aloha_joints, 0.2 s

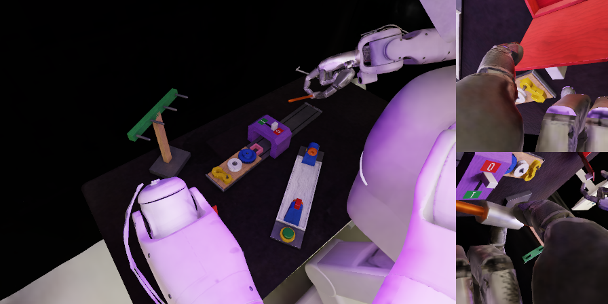R joints 75 -70 7 119 -76 9 -22, 410 -101 214, -3 57 -82, -100 6 7, 14, tips -53 -84 193, -47 -102 193, -28 -77 100, -9 -79 93, 10 -87 83. L joints -18 -68 104 103 -116 35 13, 351 396 130, -15 -19 -97, 98 11 -17, 59, tips -58 62 199, -56 132 200, -23 75 103, -3 77 97, 16 85 87. Camera 59 525 703, 52 -42 -75, -63 -78 -1
[-0.310, -1.181, 1.807, 1.799, -2.024, 0.613, 0.225, 0.63, -0.058, 0.062, 0.199, -0.056, 0.132, 0.200, -0.023, 0.075, 0.103, -0.003, 0.077, 0.097, 0.016, 0.085, 0.087, 1.307, -1.218, 0.131, 2.082, -1.318, 0.149, -0.384, 0.15, -0.053, -0.084, 0.193, -0.047, -0.102, 0.193, -0.028, -0.077, 0.100, -0.009, -0.079, 0.093, 0.010, -0.087, 0.083]

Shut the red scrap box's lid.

[-0.385, -1.158, 1.865, 1.821, -2.047, 0.602, 0.236, 0.65, -0.058, 0.062, 0.199, -0.056, 0.131, 0.200, -0.023, 0.075, 0.103, -0.003, 0.077, 0.097, 0.016, 0.085, 0.087, 1.307, -1.218, 0.131, 2.082, -1.318, 0.149, -0.384, 0.00, -0.053, -0.084, 0.193, -0.047, -0.102, 0.193, -0.028, -0.077, 0.100, -0.009, -0.079, 0.093, 0.010, -0.087, 0.083]
